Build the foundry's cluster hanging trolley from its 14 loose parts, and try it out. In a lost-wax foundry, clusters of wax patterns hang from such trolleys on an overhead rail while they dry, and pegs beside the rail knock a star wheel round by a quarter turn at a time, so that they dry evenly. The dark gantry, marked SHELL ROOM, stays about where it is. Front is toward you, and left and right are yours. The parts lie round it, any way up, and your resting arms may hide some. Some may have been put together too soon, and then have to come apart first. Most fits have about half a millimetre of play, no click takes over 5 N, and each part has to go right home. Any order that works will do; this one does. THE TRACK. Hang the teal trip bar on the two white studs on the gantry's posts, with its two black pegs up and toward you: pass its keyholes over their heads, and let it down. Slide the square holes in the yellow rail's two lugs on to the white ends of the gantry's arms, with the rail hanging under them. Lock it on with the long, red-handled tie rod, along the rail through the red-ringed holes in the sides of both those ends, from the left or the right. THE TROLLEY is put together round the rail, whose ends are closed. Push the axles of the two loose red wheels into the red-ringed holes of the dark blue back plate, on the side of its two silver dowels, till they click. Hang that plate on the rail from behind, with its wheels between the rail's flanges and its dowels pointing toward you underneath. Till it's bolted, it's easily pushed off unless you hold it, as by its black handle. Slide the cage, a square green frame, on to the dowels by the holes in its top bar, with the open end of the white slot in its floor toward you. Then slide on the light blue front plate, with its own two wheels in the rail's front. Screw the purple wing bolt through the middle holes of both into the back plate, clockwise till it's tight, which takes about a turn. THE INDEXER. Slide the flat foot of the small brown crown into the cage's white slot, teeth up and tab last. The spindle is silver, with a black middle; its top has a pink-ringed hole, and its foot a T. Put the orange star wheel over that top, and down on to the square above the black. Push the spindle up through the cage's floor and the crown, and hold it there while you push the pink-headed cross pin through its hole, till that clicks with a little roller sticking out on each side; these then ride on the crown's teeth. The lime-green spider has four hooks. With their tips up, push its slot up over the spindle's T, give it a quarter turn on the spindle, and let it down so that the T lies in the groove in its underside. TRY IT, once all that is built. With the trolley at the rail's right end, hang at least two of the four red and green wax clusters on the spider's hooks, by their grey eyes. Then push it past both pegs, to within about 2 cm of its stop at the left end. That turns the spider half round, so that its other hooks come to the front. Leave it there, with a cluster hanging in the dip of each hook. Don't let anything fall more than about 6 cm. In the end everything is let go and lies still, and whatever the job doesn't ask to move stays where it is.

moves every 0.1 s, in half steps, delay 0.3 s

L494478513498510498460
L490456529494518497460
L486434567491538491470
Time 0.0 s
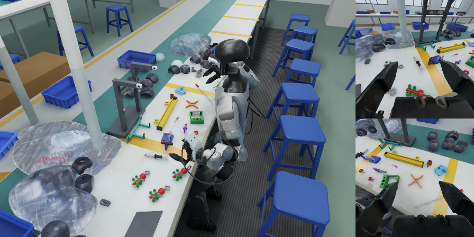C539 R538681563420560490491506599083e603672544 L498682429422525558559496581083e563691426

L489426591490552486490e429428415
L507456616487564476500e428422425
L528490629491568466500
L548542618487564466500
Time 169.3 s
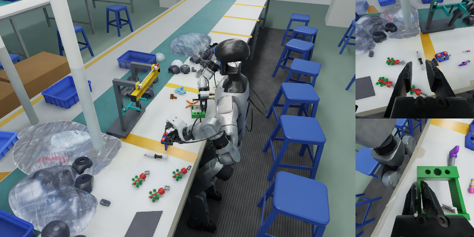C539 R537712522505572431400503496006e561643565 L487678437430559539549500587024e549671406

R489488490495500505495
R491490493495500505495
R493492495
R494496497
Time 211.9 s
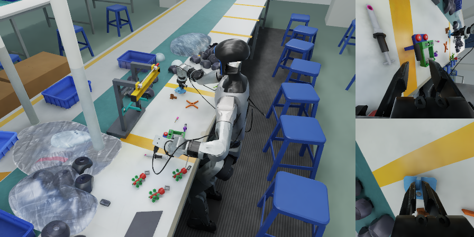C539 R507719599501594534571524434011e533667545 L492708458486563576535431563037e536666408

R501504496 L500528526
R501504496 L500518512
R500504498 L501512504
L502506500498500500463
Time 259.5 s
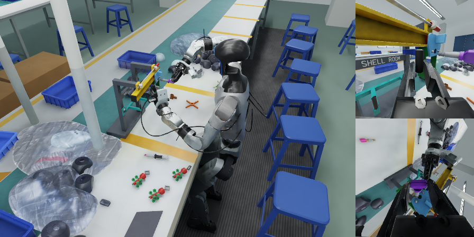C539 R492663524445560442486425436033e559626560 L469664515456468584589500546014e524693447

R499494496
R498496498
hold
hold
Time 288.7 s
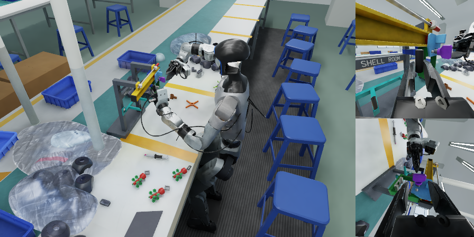C539 R486658533448527419500405469031e545636559 L469664515456468584589500546014e524693447

R525488465562522507500
R518496470566524505500
R514496476568526508500
R505500480567526510500
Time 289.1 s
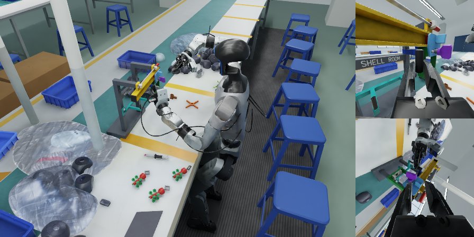C539 R493651530435549442502424435023e564628562 L469664515456468584589500546014e524693447

R500504488567528512500
R491510493569528512500
R484512496571528514500
R475516503570530516500
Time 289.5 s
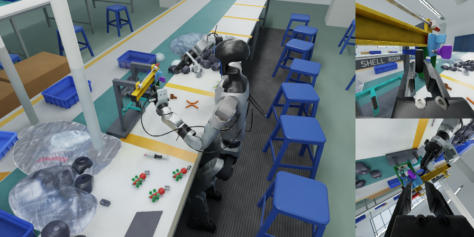C539 R495650527426561471495453412023e567626561 L469664515456468584589500546014e524693447

R471516506568530518500
R468518510560528517500
R466518513554524516500
R469516516541520512500
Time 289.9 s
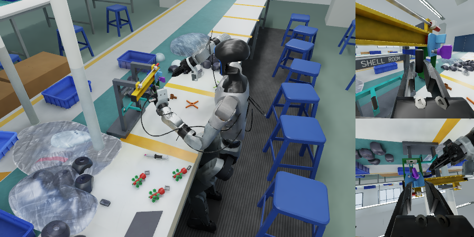C539 R492653524421560508484493402023e557622557 L469664515456468584589500546014e524693447

R474514514533516511500
R484506516517512509500e475492474
R491502509509506505500e490490482
R497500510
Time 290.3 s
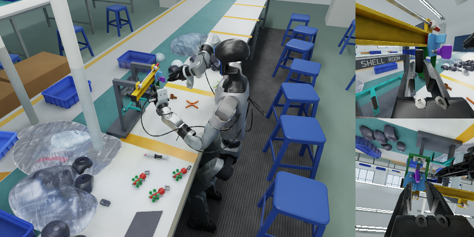C539 R487657524419548534473521406023e543620550 L469664515456468584589500546014e524693447

R499506504
hold
hold
hold
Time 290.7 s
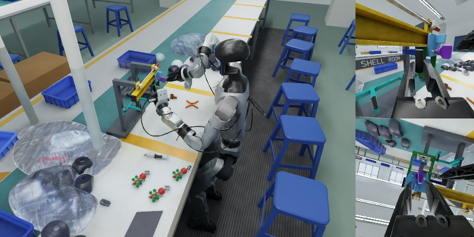C539 R486657526419544539469526408023e540618547 L469664515456468584589500546014e524693447

hold
hold
hold
R490508501498504500500
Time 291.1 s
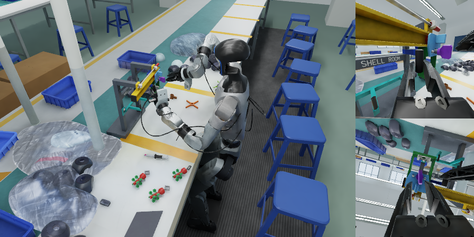C539 R486657526419544540469526408023e540619547 L469664515456468584589500546014e524693447

R482516501498508500500
R475516506498508500500
R474512512e492494487
R478508513e500488488
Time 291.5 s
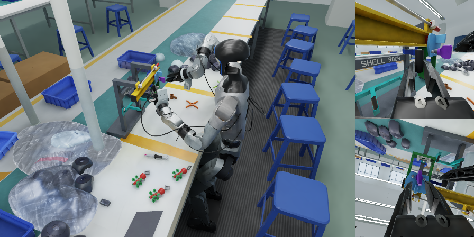C539 R485659526420544540469526409023e539619547 L469664515456468584589500546014e524693447

R482508512
R490508511
R495502505
R500500502500500500477
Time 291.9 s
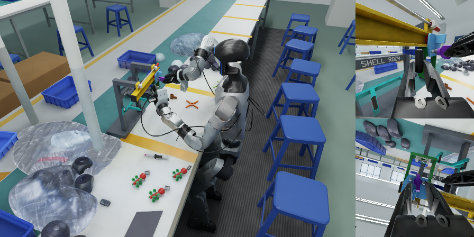C539 R480661527420544542467526409023e537619544 L469664515456468584589500546014e524693447

R502500502500500500477
R502500502498500500490
R501500504500502500493
R499500504500502500493
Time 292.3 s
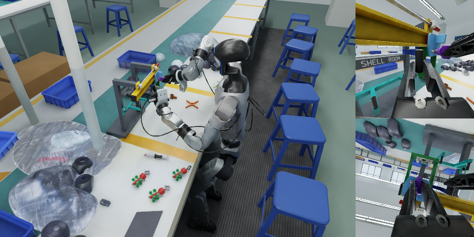C539 R480661528420544542467525409009e537619544 L469664515456468584589501546014e524693447

R500500502500502500493
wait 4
R500498502472500510493
R500498502445498518493
R502498502428498526493
R502498500425498528493
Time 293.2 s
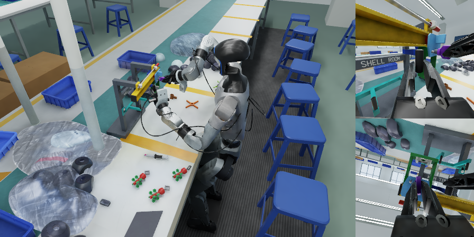C539 R480661527420545539467521408007e538620546 L469664515456468584589501546014e524693447

R502498500423498529493
R502496500423498529493
R502496500423498529493
R502496500421498529493
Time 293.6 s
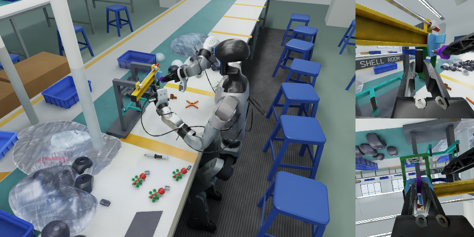C539 R479661527413545520468479407007e543625554 L469664515457468584589500546014e524693447

R502496500419500529493
R502496502421500527493
R502496502422498525493
R502496502422498525494
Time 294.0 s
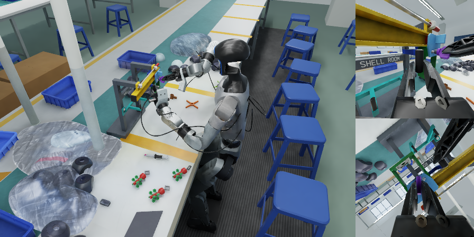C539 R479661527405530496480429432007e550635561 L469664515457468584589501546014e524693447

R502498502420498525494
R502498502419498527494
R502498502419498527494
R500500500500500500494
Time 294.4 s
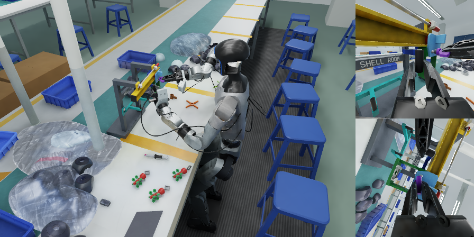C539 R479660527402512485493406467007e553642563 L469664515457468584589501546014e524693447

R500500500500500500493
R503506505
R506504501487500504493
R504504501
